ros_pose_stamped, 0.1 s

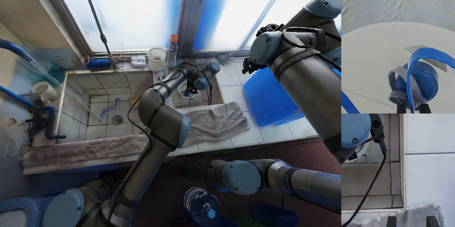R 442 -477 569, 17 -1 -98, -4 -100 0, 29. L 608 -296 166, 10 30 -95, -95 -25 -18, 15. Camera 73 -2 1049, 37 -14 -92, -16 -98 8
right_pose: {position: {x: 0.4415, y: -0.4769, z: 0.5688}, orientation: {x: 0.996, y: -0.022, z: 0.087, w: 0.004}}
right_gripper: {position: 0.0293}
left_pose: {position: {x: 0.6084, y: -0.2957, z: 0.1658}, orientation: {x: -0.789, y: 0.594, z: 0.048, w: 0.151}}
left_gripper: {position: 0.0148}

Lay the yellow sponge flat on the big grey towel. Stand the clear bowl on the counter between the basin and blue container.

right_gripper: {position: 0.0298}
left_pose: {position: {x: 0.6070, y: -0.2971, z: 0.1867}, orientation: {x: -0.790, y: 0.592, z: 0.047, w: 0.151}}
left_gripper: {position: 0.0145}
